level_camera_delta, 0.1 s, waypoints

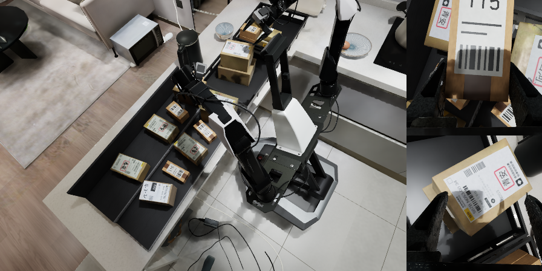R 147 664 805, -71 69 -18, -50 -31 81, 76. L -111 693 554, -12 70 70, 93 33 -16, 52. Camera 929, -10 90 42, 99 11 0

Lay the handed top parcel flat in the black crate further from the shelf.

R460480440512467508499 L580490560505539512460
